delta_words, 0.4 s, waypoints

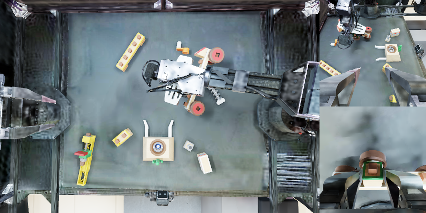R 84 612 101, 35 94 0, 33 -12 94, 30. L -257 385 2, 80 60 -3, -3 0 -100, 43. Camera 700, -2 100 4, 100 2 0

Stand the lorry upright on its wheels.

R left 47 up 66 near 37 tipaway 14 ccw 4 tipleft 20 close 30 L right 7 down 9 tipleft 2 open 1
